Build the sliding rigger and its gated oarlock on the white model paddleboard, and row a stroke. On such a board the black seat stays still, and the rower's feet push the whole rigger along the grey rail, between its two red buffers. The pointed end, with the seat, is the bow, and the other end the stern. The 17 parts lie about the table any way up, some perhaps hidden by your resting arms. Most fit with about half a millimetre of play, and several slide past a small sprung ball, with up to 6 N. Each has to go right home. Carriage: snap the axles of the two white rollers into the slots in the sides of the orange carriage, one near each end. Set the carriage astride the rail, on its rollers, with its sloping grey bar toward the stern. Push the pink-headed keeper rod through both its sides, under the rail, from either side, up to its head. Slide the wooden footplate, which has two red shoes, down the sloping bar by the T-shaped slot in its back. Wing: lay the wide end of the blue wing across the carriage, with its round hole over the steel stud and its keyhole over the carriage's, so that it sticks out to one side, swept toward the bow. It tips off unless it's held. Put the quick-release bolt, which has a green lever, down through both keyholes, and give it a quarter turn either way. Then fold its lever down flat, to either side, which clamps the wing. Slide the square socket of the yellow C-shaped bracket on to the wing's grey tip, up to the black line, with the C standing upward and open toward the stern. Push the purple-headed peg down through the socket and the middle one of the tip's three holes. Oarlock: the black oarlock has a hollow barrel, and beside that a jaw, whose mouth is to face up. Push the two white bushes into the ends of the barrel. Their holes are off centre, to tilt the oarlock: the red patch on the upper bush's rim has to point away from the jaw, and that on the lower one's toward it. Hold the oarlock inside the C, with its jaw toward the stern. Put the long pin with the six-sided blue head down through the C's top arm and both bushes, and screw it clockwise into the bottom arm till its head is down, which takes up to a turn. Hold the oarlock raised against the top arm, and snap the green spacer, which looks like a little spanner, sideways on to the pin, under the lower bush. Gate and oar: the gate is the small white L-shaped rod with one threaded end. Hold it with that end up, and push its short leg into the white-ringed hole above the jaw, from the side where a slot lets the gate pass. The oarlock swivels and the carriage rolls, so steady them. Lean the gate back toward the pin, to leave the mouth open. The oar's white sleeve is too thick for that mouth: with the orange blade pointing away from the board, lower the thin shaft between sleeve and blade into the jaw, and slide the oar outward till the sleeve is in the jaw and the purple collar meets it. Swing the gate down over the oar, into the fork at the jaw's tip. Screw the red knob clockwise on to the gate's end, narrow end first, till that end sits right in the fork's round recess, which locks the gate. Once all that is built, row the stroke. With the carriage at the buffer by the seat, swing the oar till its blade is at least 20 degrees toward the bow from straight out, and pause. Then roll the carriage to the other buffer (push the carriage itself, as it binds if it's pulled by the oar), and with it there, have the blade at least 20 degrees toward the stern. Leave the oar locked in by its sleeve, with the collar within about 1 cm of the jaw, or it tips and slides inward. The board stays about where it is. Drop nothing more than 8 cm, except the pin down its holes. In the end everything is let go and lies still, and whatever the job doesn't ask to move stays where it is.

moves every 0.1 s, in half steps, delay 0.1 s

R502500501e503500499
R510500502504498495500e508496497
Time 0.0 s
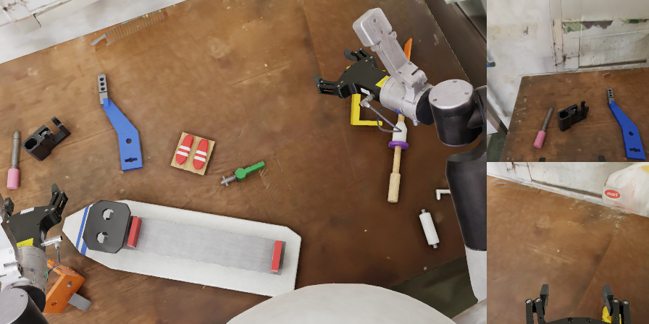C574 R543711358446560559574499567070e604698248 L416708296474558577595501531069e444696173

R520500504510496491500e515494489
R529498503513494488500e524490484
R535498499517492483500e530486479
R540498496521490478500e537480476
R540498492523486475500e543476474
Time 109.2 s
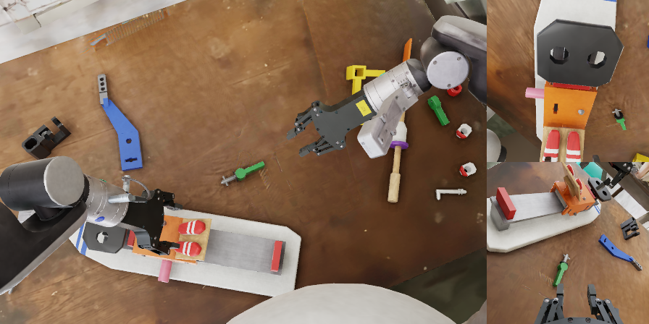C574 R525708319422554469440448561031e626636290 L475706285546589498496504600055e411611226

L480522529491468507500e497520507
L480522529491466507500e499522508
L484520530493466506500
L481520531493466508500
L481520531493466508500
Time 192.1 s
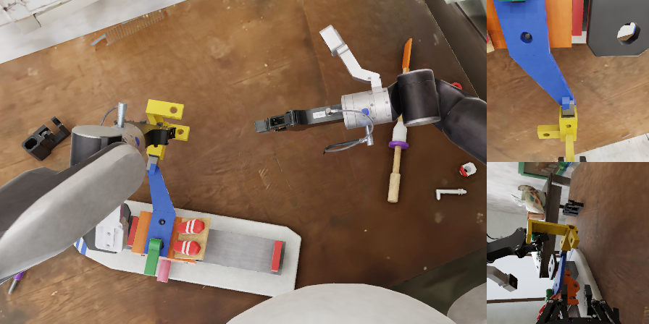C574 R509709327404528492525594523021e625666279 L463704324508587548402499518023e417612235

L444504452494510504506
L444512452493508506500
L449512456494508504500
L450514457492508503500
L447518455490508505500
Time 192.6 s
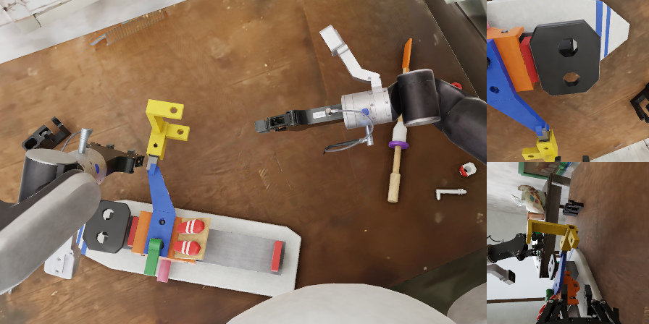C574 R509709327404528492525594523021e625666279 L451706314509590543403497526028e410610225

L450518459490508505500e477516465
L450518459490506505500e477520465
L451524455488504504500
L454524458488504504500
L453522460488504504500
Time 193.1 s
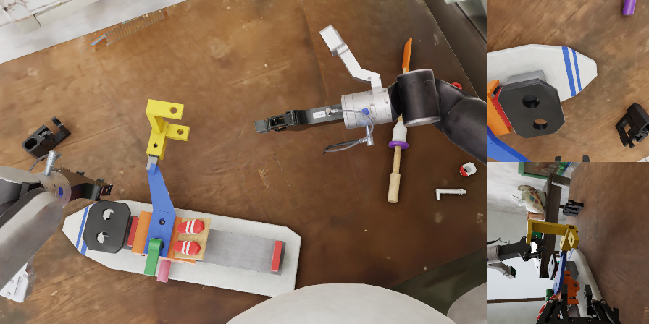C574 R509709327404528492525594523021e625666279 L438711303507594534406495533028e406612217

L447524460487504506500e486518475
L449524460487502506500e487522478
L454528458484500502500
L450530457483502504500
L450530459483502504500
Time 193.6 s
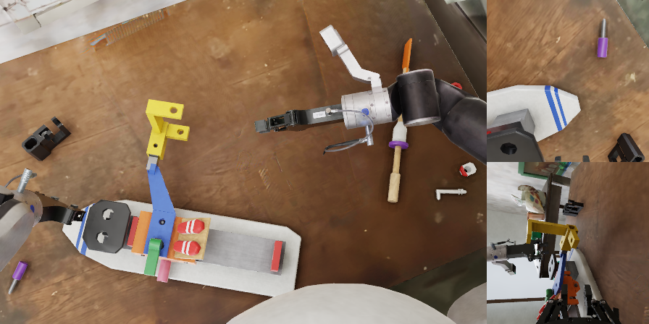C574 R509709327404528492525594523021e625666279 L426716292504597522407495537028e403615212

L452530458483500504500
L448530458483498506500e495518496
L450532459483498506500e494522498
L456536459481496503500
L458534460481498503500
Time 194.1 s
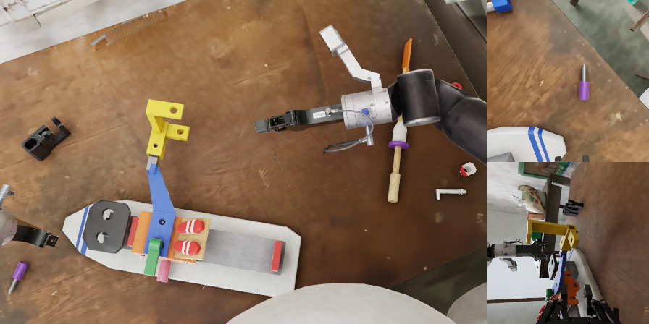C574 R509709327404528492525594523021e625666279 L413724282500600507407497538028e403617212

L464530466484498502500
L472524474488498502500e499518504
L484514485493500502500e494520498
L489512485494498500500
L487514484493498502500
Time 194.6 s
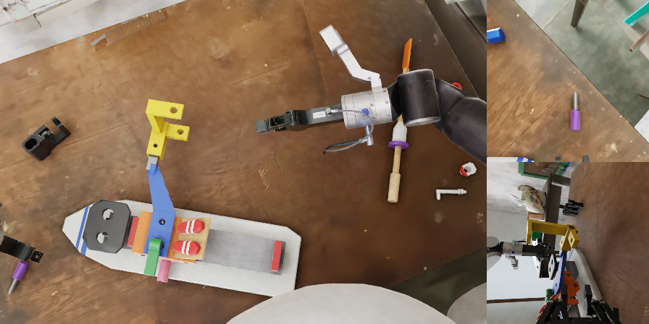C574 R509709327404528492525594523021e625666279 L406729276498600497407499537029e403620213

L485514483492498503500
L488512487493500502500
L490510487
L491510490496498500500e496514499
L492512488e496516499
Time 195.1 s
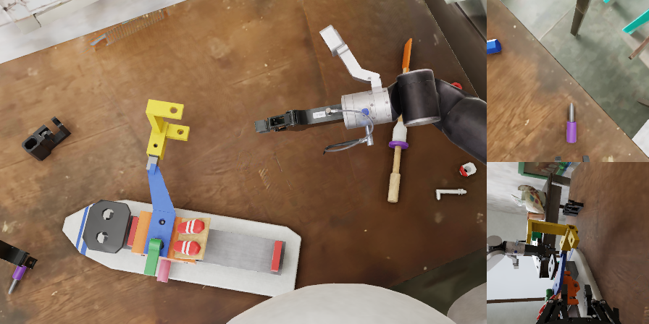C574 R509709327404528492525594523021e625666279 L402731273496600493407499536029e403621214

L492512488496498500500
L493508491
L498504495
L501504496
L501502498
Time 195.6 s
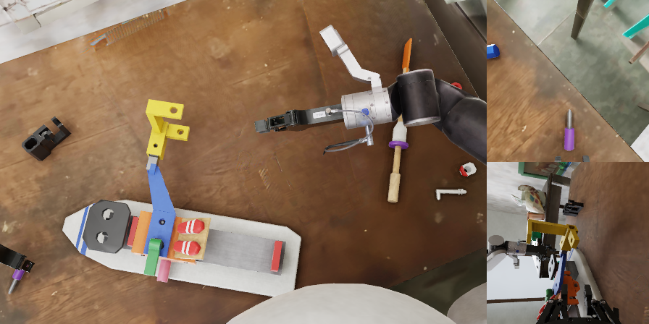C574 R509709327404528492525594523021e625666279 L401732272496600491407499536029e402622214

hold
hold
L499502497
L499502497
L501502496
L501502496
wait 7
L500510500500502500500
L499520497
L499528497500504500500
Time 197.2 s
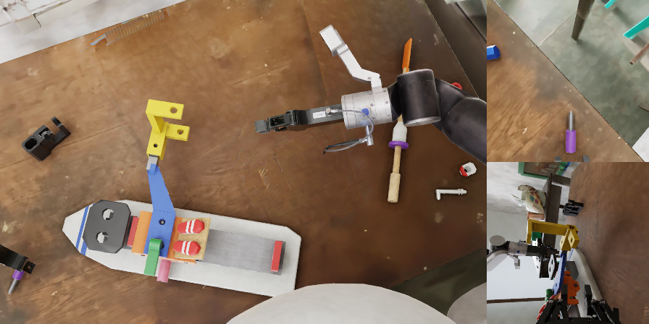C574 R509709327404528492525594523021e625666279 L401734271496599491407500536029e402623214

L498528499502506501500
L498520499
L498516499e497520497
L497514501e497520497
L501516498
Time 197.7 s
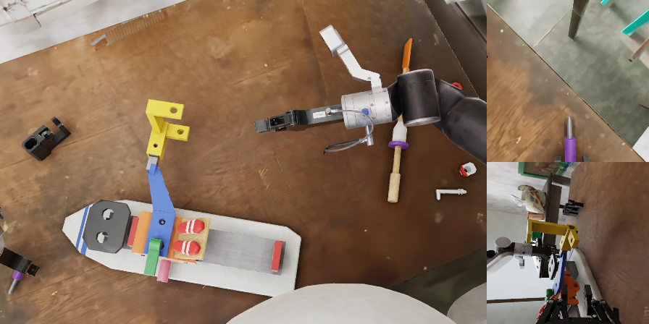C574 R509709327404528492525594523021e625666279 L401739271495600492408499539029e402626215

L498510499
L497510501
L499512502
L499508502
L500504504501500498489
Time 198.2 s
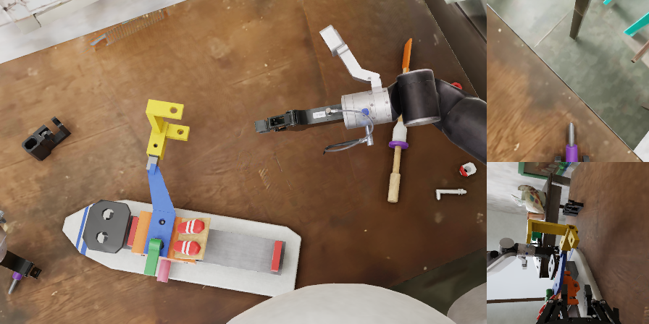C574 R509709327404528492525594523021e625666279 L401742270495600491408499538029e402628215

L500504504501500498489
L499504502500502500476
L499502502500502500481
L499500502500500500487
L499500502500500500487
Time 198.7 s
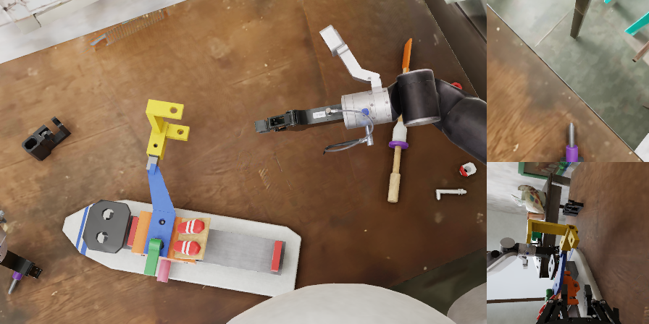C574 R509709327404528492525594523021e625666279 L401743270496600491408500539014e402629215

L499500502500500500487
Le498508495
L499486502
L500472500e498482493
L503454508503502499490
L506442511505502498490
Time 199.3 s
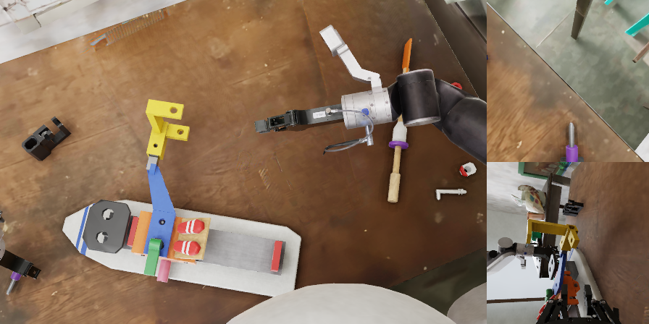C574 R509709327404528492525594523021e625666279 L401738270497600491408501539014e402626213

L519428523511504489490
L531416531516506481490
L537408543521508478490
L541406544522508477490
L544404545523510475490
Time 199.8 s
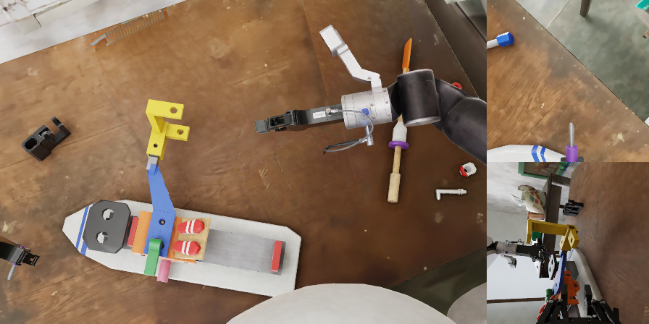C574 R509709327404528492525594523021e625666279 L411718277514599504411511545014e401619205

L544406545523510475490
L546416546523510475490
L548426547524512473490e497506481
L546436546526512474490e496512488
L549444545526512474490
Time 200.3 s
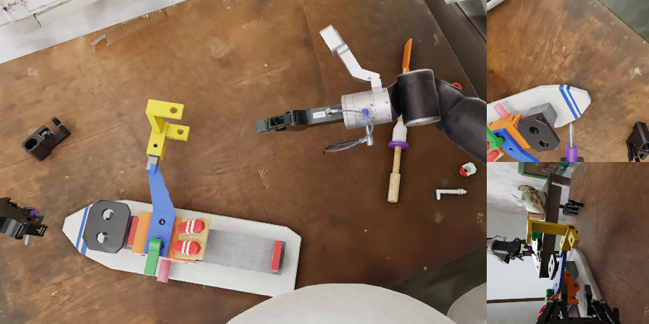C574 R509709327404528492525594523021e625666279 L424698289539589521421521557014e400617201

L552448542523514475490
L550452543523514475490
L551468544523514475490
L552480542525514475490
L553490540524516477490
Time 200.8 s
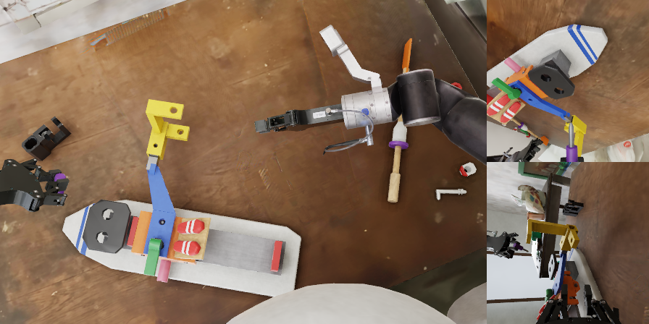C574 R509709327404528492525594523021e625666279 L438687300563571533435524572014e400620203

L553492540524516477490
L555500541523516479490
L555506541525516480490
L555520541525516480490
L553532540524516484490
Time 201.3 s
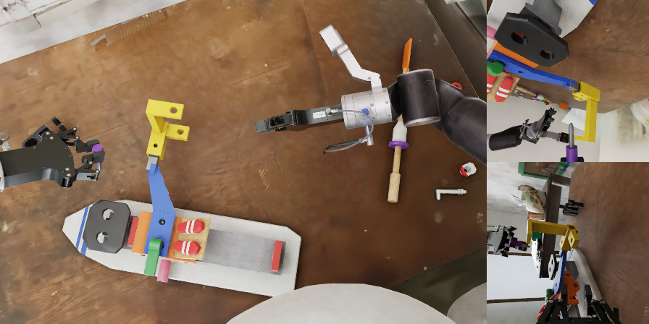C574 R509709327404528492525594523021e625666279 L452687311579548537450516585014e402628212

L537528525515512489490
L534524522514510491490
L534524528517510490490
L536526523515510489490
L522518515509506493490
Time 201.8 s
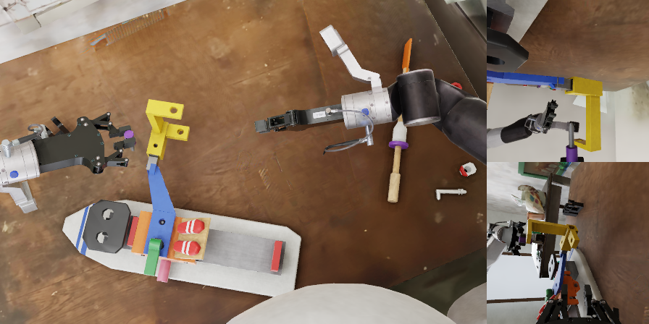C574 R509709327404528492525594523021e625666279 L460692318587535536460507591014e405637222

L517516511506504496490
L515516512508504497490
L515516510506504496490
L512514509506504496490
L510510506505504498490
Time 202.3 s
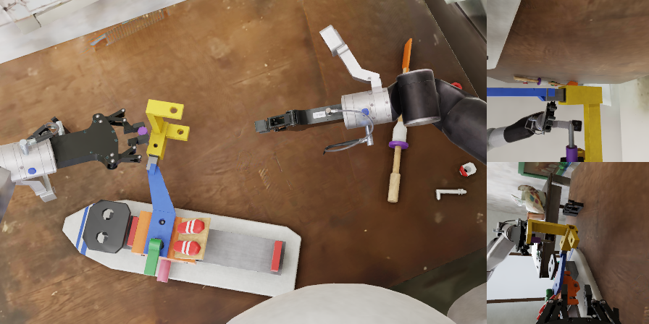C574 R509709327404528492525594523021e625666279 L464697321589529534463502593014e409643227

L507506505
L504506501
L504510501
L504514501
L502510501
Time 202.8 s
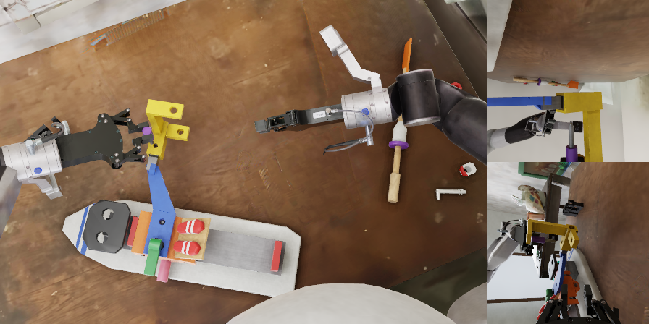C574 R509709327404528492525594523021e625666279 L465699321590528534464502593014e410645229

L500504500
L502502501
L503500499
hold
hold
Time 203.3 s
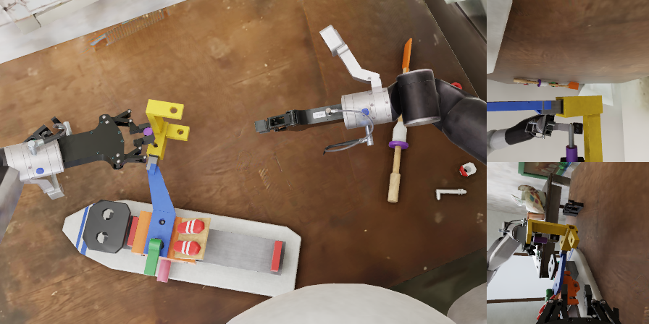C574 R509709327404528492525594523021e625666279 L466700321590528534464502593014e411646229

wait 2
L499502502
L499504502501500498490
L501506503
L504506501
L504504501499502497490
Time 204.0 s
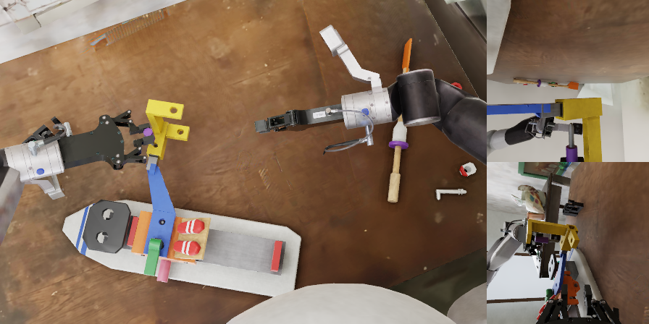C574 R509709327404528492525594523021e625666279 L465701322590528534464502593014e412647230

L501504503
L501506503
L502506501
L503506499
L503506499
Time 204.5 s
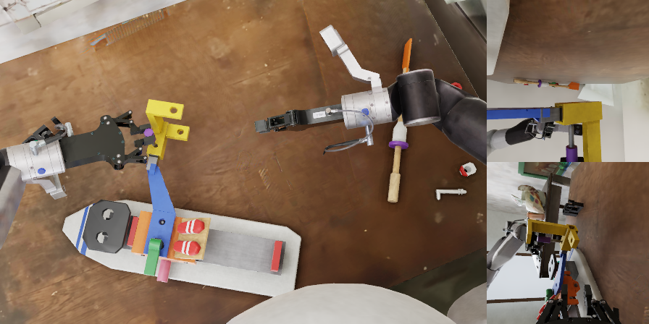C574 R509709327404528492525594523021e625666279 L465702322590527533465502594014e412648231

L502506501
L502506501
L502506501
L502508501
L502508501
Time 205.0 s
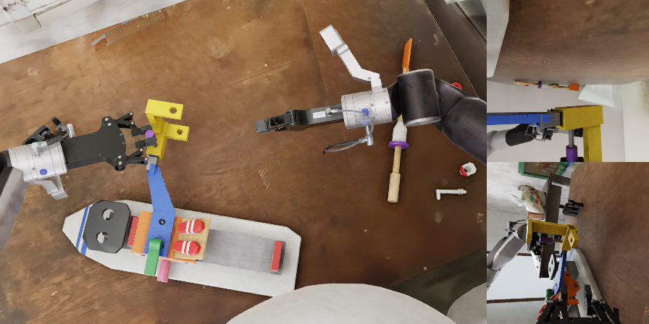C574 R509709327404528492525594523021e625666279 L465704322590527533465502594014e413649231

L503506499
hold
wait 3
L500510500
L500516500
L500512500
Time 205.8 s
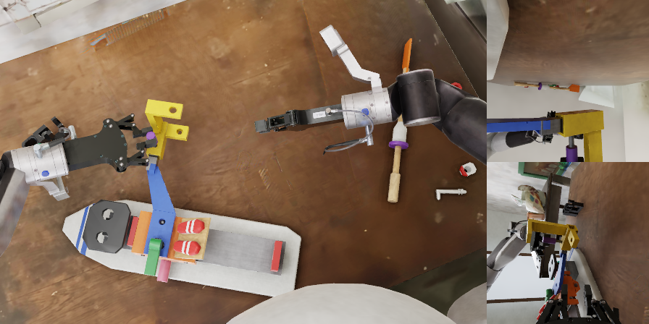C574 R509709327404528492525594523021e625666279 L465707322590527533465502594014e414651232

L500510500
L500512500
L500512500
L500508500
L499506502
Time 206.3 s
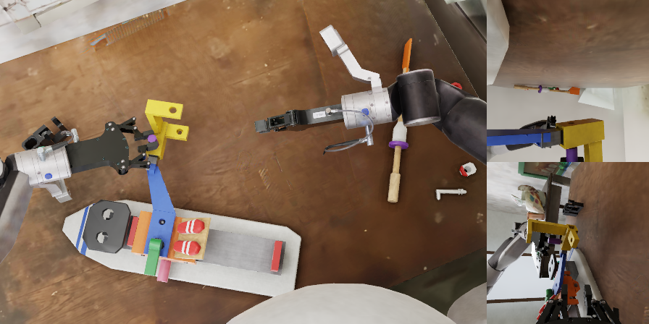C574 R509709327404528492525594523021e625666279 L465710322590527533465502594014e415652232

L499504502
L500504500
L500504500
L500504500
L500504500
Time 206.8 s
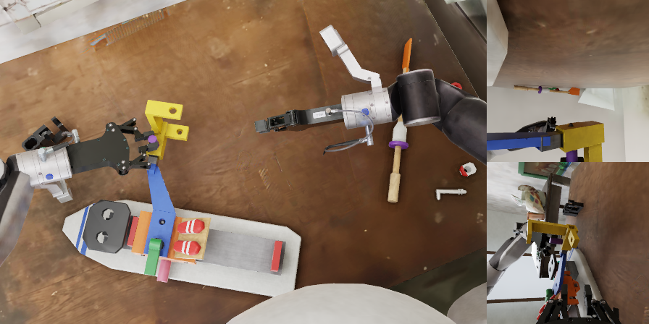C574 R509709327404528492525594523021e626665278 L465710322591526533465502594014e416653233

L500504500
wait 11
R510510513499510497521 L498504499500500500514
R522520526498522495521 L498504499500500500509
R533532530495528491513 L500502500500500500506
R538538534494532489500
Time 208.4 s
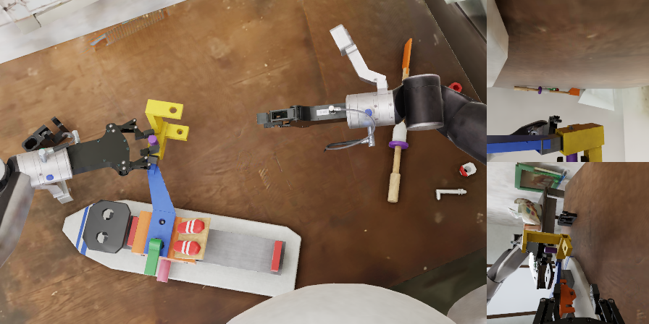C574 R513712333405530505531594517041e628663277 L465711322591526533465502594023e416654233

R541540538495534490500 L486494497
R542540536495534490500 L473490492
R540542535494534489500 L459482490499496497500
R540540535494534489500 L451474489500496496500
R538538534495532490500 L444464489496490488540
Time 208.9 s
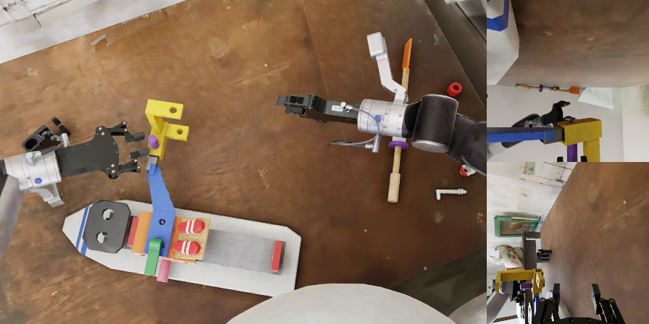C574 R523721344413539532542591503041e632660274 L460709319591525533465503594023e414653231

R538536534495532491500 L438456493492484482540
R521522519495520496500 L460474493494490487530
R523514507498510493500e504508484 L462474492495488485511
R536514512500510489500e508500484 L452462492492484477500
R531514508499508491500 L456470491493486484500
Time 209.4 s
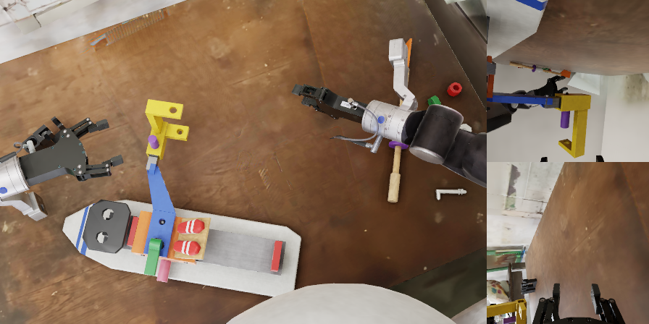C574 R532727351426547548549587491041e633658272 L447699317589512544455516588065e410652224

R537504493501494487500 L458470492494486483500
R551492486505482483500 L449458493492484476500
R543494489504486484500 L458470492492488482500
R545496483504484484500e510432513 L458470492492486482500
R554490476505476481500e501394530 L450458491492482477500
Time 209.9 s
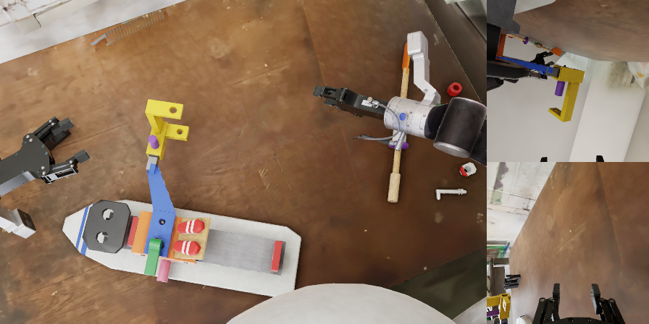C574 R542726349427553543559581500041e635644274 L436690316584500554448530580065e406652217

R548496482503482482500 L456470491493486484500
R549490489505482483500 L458468492494488483500
R554486483507476481500 L449458493492484476500
R551496486505482483500e468412532 L458470492494486483500
R553494486503482482500e467422524 L459470490494486483500
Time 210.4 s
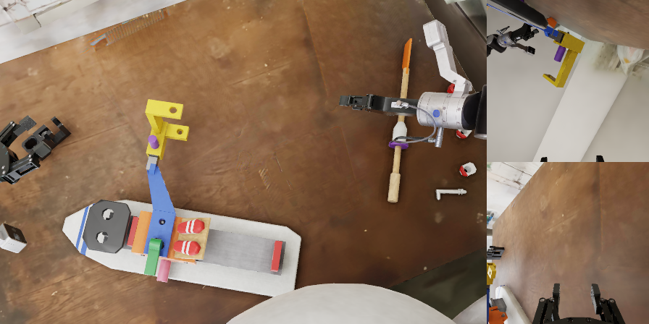C574 R554723345428562533569571516041e632622280 L424682314575490565444544571065e403650208

R562496475505476476500 L448460490492482476500
R547494489505484483500 L459472490493486484500
R547488489505484483500 L467484485498486484500
R561486481506476479500e496462483 L461482478502480477500e496514449
R545488490506484485500e509484478 L471494480501486486500e499514459
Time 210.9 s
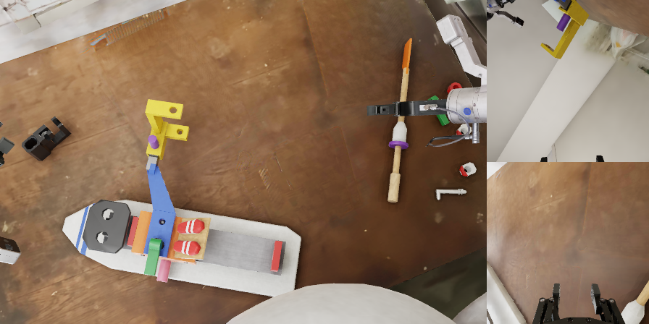C574 R567722340435572522575559530041e627609283 L415675312563481575444555562065e401649201

R540482496506486490500 L475502477505484487500
R556484483507476481500 L471502471509476482500
R546488492506484485500 L480510475505484487500
R544488492506484485500e509488478 L482510474505484487500
R559486482505476481500e512484470 L471502469509476482500
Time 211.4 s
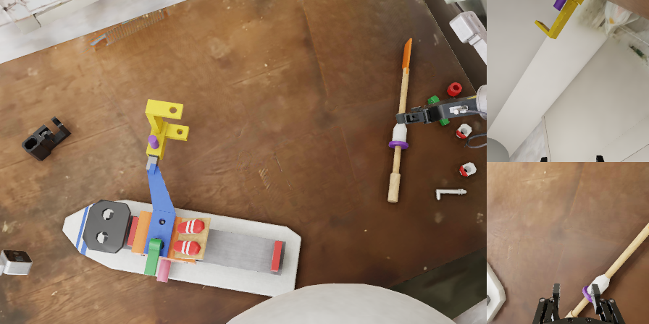C574 R581719335444581514576544548041e625601279 L408675306545467583442560555065e401653191

R536482495506486490500 L482510476504484489500
R545492496508488486500 L482508476505484487500
R562500486510480480500e507488477 L469502469511476483500
R543498489507486488500e517502474 L482508474506486490500e508518473
R532510502510496495500 L487508480504488489500e510518476
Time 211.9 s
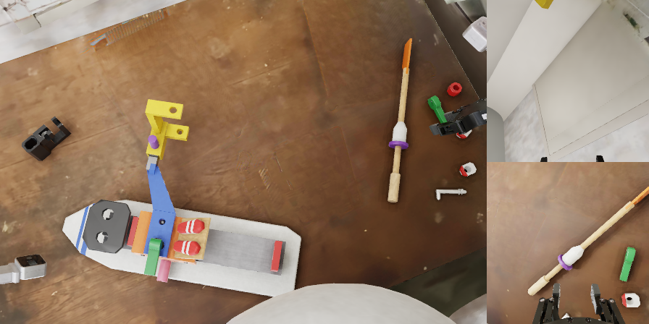C574 R593717332453588512573531562041e627598274 L402676300527458586440563549065e402655185

R547530501518494492500 L475506475507480483500
R555536498517494490500 L481508473506482485500
R553538497514498491500e520522487 L482506474507484488500
R556542500519498490500e522528487 L480504475507482488500
R552540505520498493500 L480506475508482486500
